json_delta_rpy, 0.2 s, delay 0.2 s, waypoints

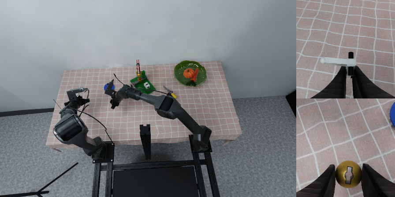R 304 217 65, 18 46 -87, 93 -38 -1, 32. L 318 422 116, 73 9 -68, 11 -99 0, 6. Camera -187 8 1011, 46 -2 -89, -8 -100 -2

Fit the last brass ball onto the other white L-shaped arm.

{"right": {"position": {"x": 11.8, "y": -2.9, "z": -30.0}, "rotation": {"roll": 0.1, "pitch": 0.0, "yaw": -0.6}, "grip": 0.00}, "left": {"position": {"x": 0.0, "y": -0.2, "z": 0.2}, "rotation": {"roll": -0.1, "pitch": 0.1, "yaw": -0.4}, "grip": 0.00}}
